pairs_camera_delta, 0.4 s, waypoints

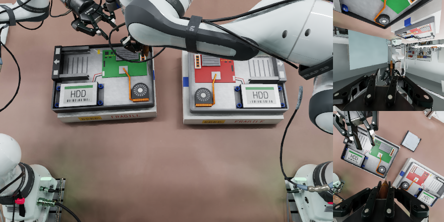R -63 -188 815, 3 36 93, 86 -49 16, 24. L -182 -260 860, 72 67 -21, 70 -67 25, 40. Camera 1042, 0 -35 -94

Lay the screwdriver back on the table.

R: position x=+12 y=+4 z=-1 rotation rx=+0.5 ry=+14.3 rz=+40.4 grip=-24 | L: position x=+0 y=-2 z=+3 rotation rx=-0.3 ry=+0.3 rz=+0.4 grip=-1
